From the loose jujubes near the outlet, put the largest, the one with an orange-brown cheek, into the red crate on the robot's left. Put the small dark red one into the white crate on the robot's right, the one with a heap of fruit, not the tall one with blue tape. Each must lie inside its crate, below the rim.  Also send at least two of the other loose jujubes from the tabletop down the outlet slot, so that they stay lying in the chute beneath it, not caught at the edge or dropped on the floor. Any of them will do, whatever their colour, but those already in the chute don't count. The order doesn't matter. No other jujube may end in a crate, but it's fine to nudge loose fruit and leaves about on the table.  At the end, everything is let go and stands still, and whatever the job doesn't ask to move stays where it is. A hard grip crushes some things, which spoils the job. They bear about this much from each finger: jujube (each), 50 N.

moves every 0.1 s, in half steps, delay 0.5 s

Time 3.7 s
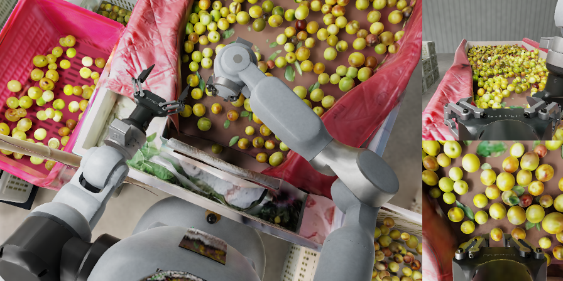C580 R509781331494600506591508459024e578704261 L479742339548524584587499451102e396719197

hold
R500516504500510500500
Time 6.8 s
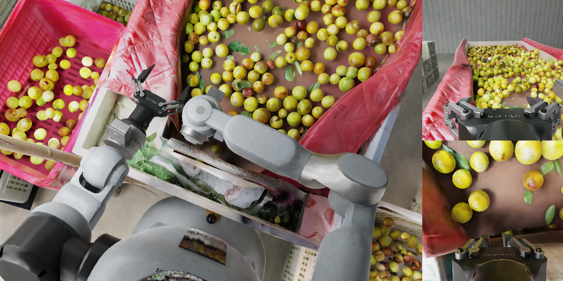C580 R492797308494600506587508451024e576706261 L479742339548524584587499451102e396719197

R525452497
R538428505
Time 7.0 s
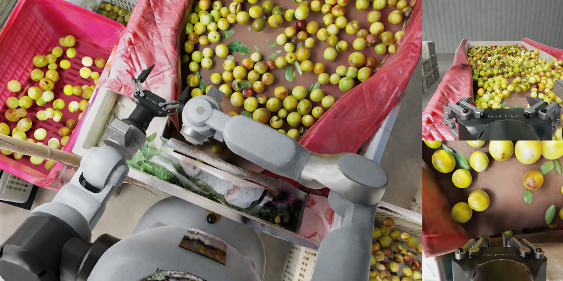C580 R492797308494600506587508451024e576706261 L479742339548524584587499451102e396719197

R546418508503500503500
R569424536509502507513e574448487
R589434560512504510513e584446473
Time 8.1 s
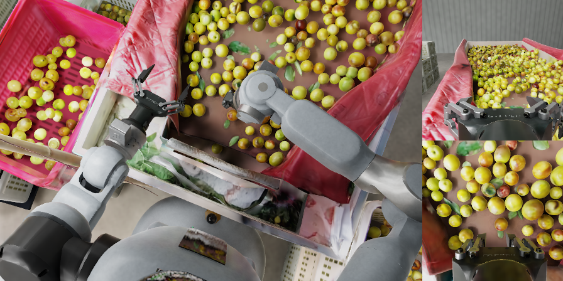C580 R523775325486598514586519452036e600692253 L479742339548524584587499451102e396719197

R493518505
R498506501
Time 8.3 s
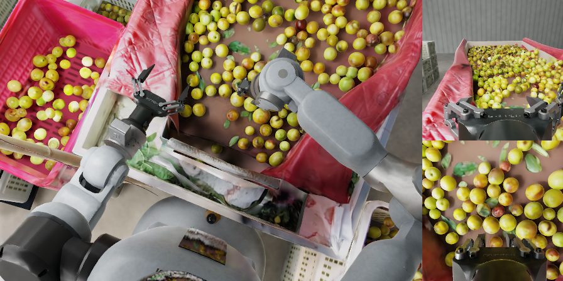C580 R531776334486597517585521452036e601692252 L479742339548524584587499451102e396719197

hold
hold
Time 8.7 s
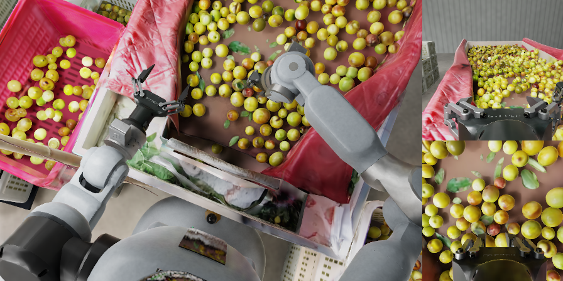C580 R533782337485597518585522452036e599694252 L479742339548524584587499451102e396719197

R497504503
R496512506
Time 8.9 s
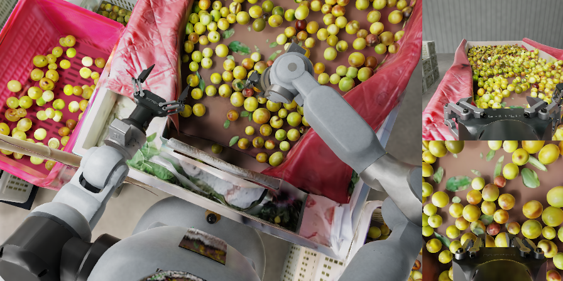C580 R533782337485597518585522451036e599695252 L479742339548524584587499451102e396719197

R496518506
R496522501
R496522501
R496522501
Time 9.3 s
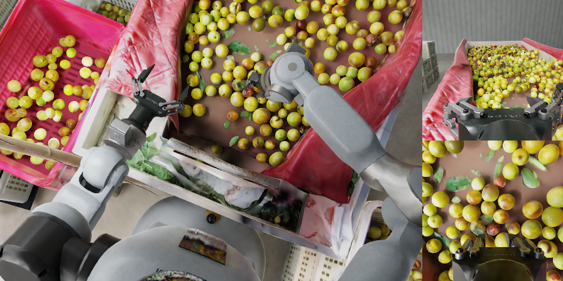C580 R533782338485597518585522451036e599695252 L479742339548524584587499451102e396719197

R496522501
R496522501
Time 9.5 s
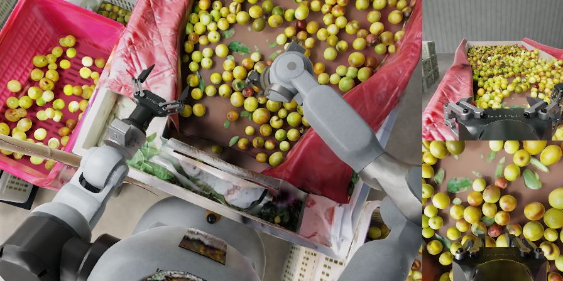C580 R532784338485597518585523452036e598695252 L479742339548524584587499451102e396719197

R496522501
R496522501
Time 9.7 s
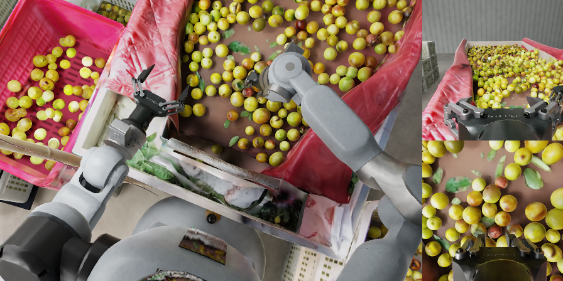C580 R532786339485597518585522452036e597696253 L479742339548524584587499451102e396719197

R496522501
R497518499
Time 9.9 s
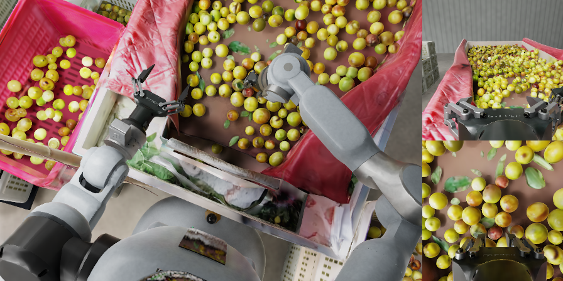C580 R532788339485597518585523452036e596697253 L479742339548524584587499451102e396719197

R497512499500500500492
R499506498500500500492
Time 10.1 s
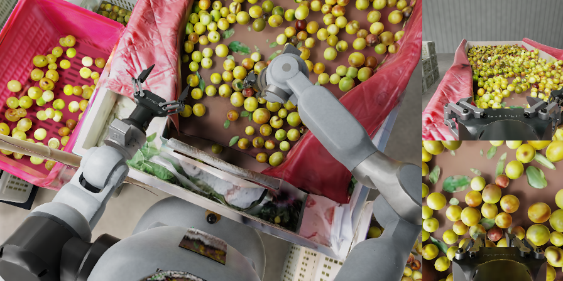C580 R531789340485597518585523452036e596697253 L479742339548524584587499451102e396719197

R499504498500500500484
R499502498500500500484
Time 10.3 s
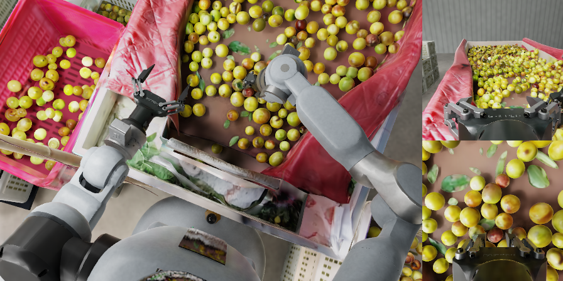C580 R531791340485597518585523452036e595698254 L479742339548524584587499451102e396719197

R499502498500500500484
R499502498500500500492
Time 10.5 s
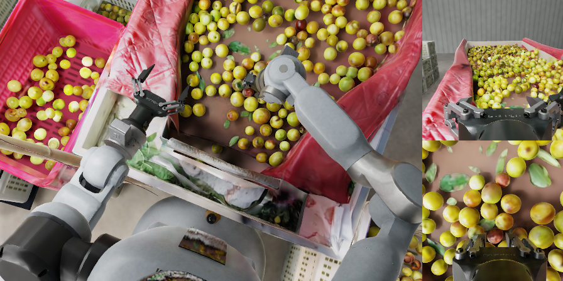C580 R531793340485597518585522452035e594699254 L479742339548524584587499451102e396719197

R502478495500500500492
R507456491500500500492
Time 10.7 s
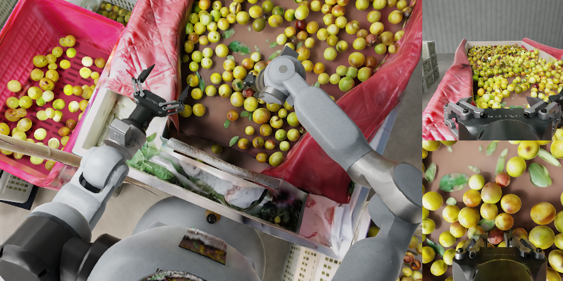C580 R531793340485597518585523452030e594699254 L479742339548524584587499451102e396719197

R517430487500502500490
R521416483501504502490
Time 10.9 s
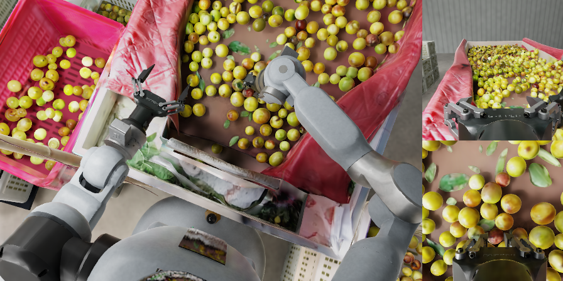C580 R531793340485597518585523452030e594699254 L479742339548524584587499451102e396719197

R540416453498510507490
R558420422497518508490
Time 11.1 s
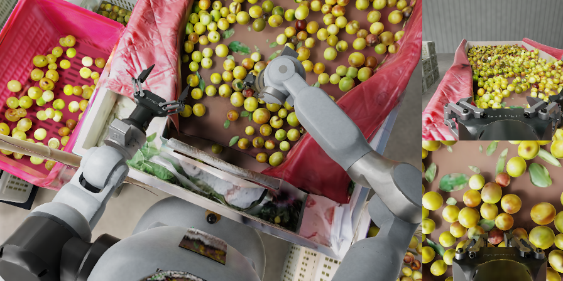C580 R531792339485597518585522452030e595698253 L479742339548524584587499451102e396719197

R575434403493524509490e575494394
R572440396492526512490e567498385
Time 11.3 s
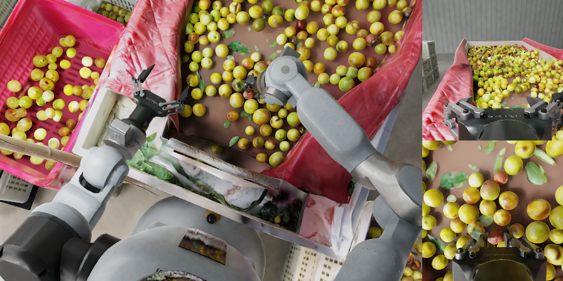C580 R532786337485597517584522451030e598696252 L479742339548524584587499451102e396719197

R574452391491530510490
R576458390490532508490
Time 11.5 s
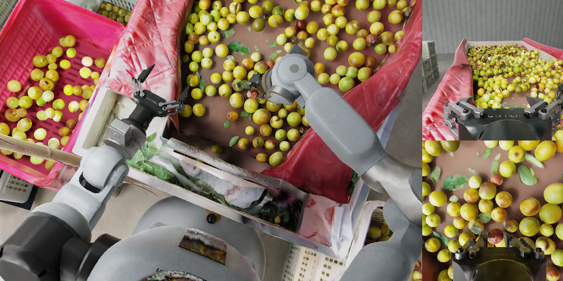C580 R535778333483597517582523448030e604693247 L479742339548524584587499451102e396719197

R577464387490534508490
R581470386489534506490
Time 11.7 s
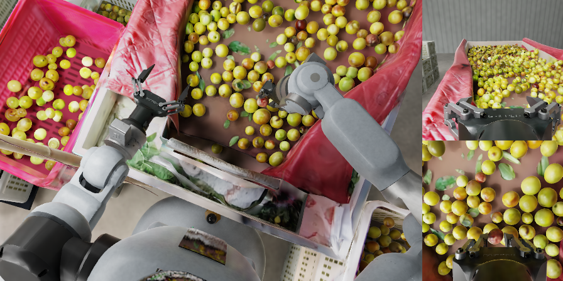C580 R543771323482597515576524440030e611692237 L479742339548524584587499451102e396719197

R581474386489534504490e515492359
R581478386488534502490e489530352
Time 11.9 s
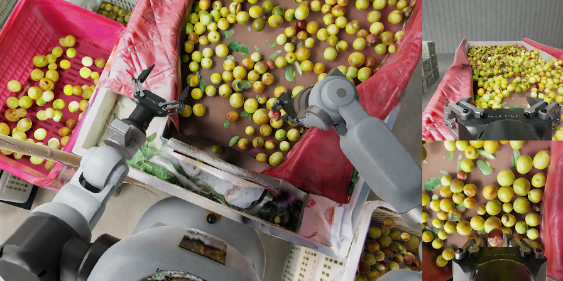C580 R551767312479597514568524431030e618691225 L479742339548524584587499451102e396719197

R578486385488536502490
R579494382488538502490
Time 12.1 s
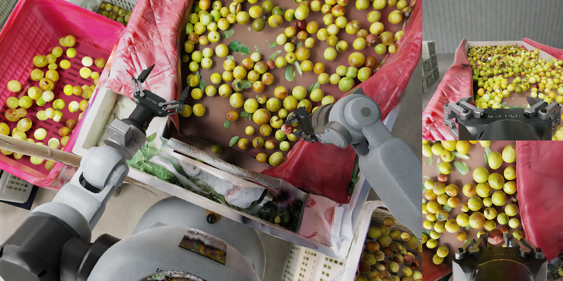C580 R559763300478597512558523422030e623687212 L479742339548524584587499451102e396719197

R581500381487538499490
R582506377488540496490
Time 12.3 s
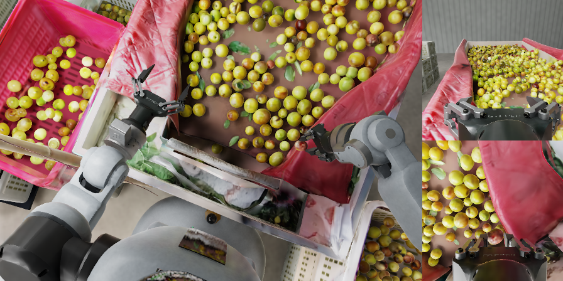C580 R567761288478597511547520414030e625686198 L479742339548524584587499451102e396719197

R581518375487538494490
R577526377486536492490
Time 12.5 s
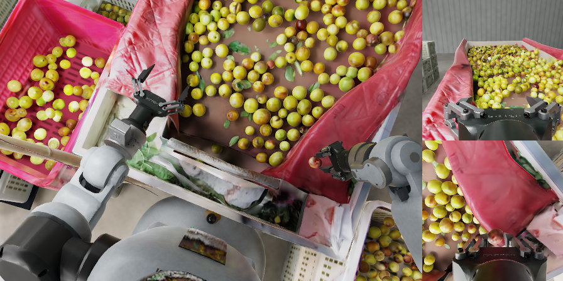C580 R575760277478597509536517408030e623689184 L479742339548524584587499451102e396719197

R576538379487536488490
R569550384489536487490e426500406
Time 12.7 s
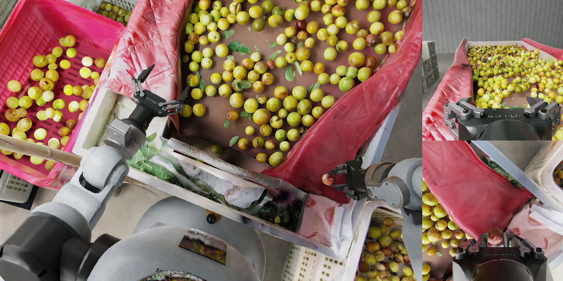C580 R583760265479597508523513404030e619689170 L479742339548524584587499451102e396719197

R560566392491534488490e436486422
R562578397491530486490
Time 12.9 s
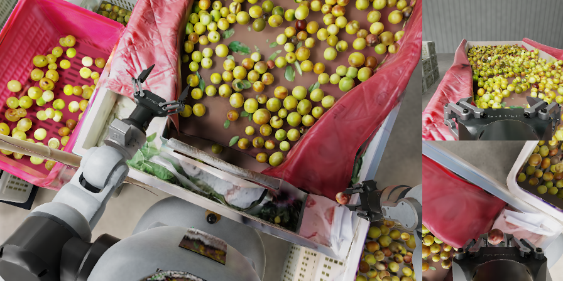C580 R592761253482598507510509401030e615686157 L479742339548524584587499451102e396719197

R500500500500500500490
R500500500500500500490
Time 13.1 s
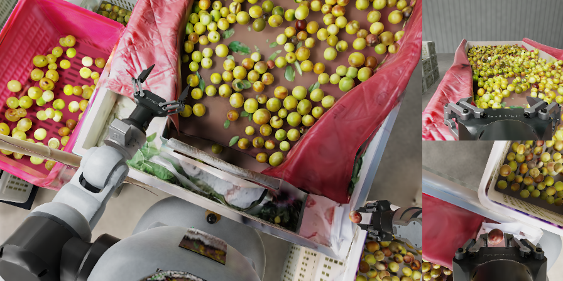C580 R601765241488599504498504400030e608685147 L479742339548524584587499451102e396719197

R531488527510498488490
R505512485
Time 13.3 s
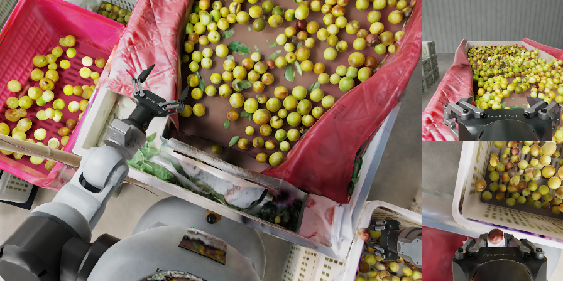C580 R604768234490599503489502401030e602686140 L479742339548524584587499451102e396719197

hold
R503498501
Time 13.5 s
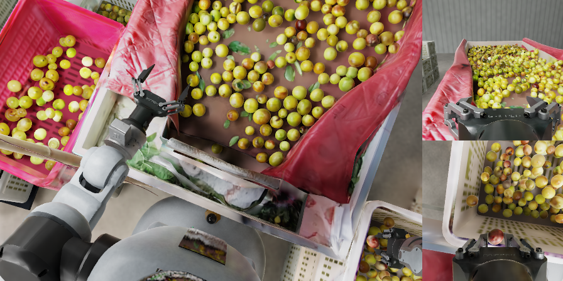C580 R607774226491600499483497402030e600686138 L479742339548524584587499451102e396719197

R503498501
R512514481
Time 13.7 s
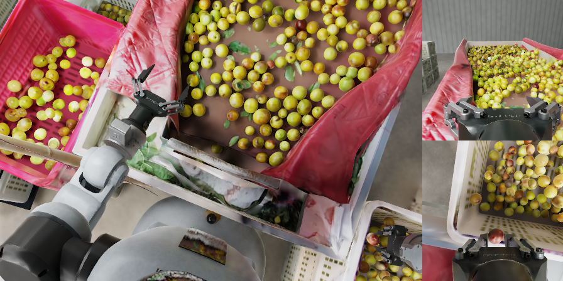C580 R610773230497600503484503401029e600687138 L479742339548524584587499451102e396719197

R519532459
R521570432495510498490e475478469
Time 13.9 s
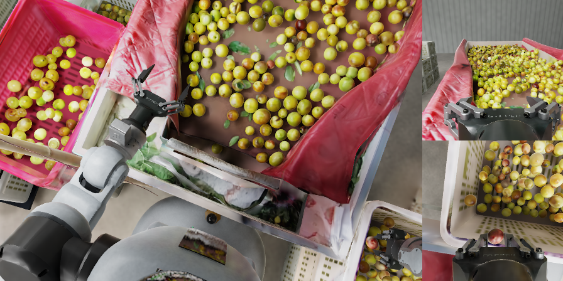C580 R610773230496600504484503401029e599687137 L479742339548524584587499451102e396719197

R526596422492520495490e484476476
R513618439490516495490
R501628470493512498490
R496628489496506501490
